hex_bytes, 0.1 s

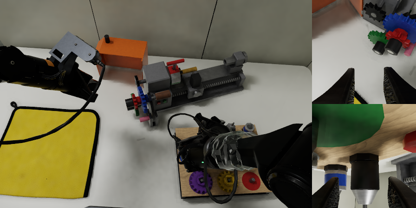R 206 623 279, 56 65 52, -68 1 73, 43. L -160 484 348, 45 79 43, 75 -6 -66, 24. Camera 708, 0 86 51, 100 0 0

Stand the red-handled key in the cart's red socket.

7CD80678E8108488D18E68CA8488DA77687D8C1BB3
